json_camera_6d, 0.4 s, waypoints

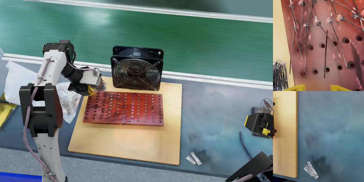R 390 117 810, -39 -2 92, 85 38 37, 94. L -180 -5 1029, 51 51 69, -23 86 -46, 18. Camera 968, 0 -55 -84
{"right": {"position": [0.390, 0.117, 0.810], "rotation": [0.359, -0.924, 0.130, 0.847, 0.381, 0.370], "gripper": 0.094}, "left": {"position": [-0.180, -0.005, 1.029], "rotation": [0.829, -0.072, -0.554, -0.234, 0.856, -0.461], "gripper": 0.018}}

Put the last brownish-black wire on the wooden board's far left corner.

{"right": {"position": [0.391, 0.117, 0.810], "rotation": [0.358, -0.925, 0.128, 0.848, 0.379, 0.370], "gripper": 0.094}, "left": {"position": [-0.175, -0.005, 1.030], "rotation": [0.808, -0.077, -0.584, -0.249, 0.854, -0.457], "gripper": 0.019}}
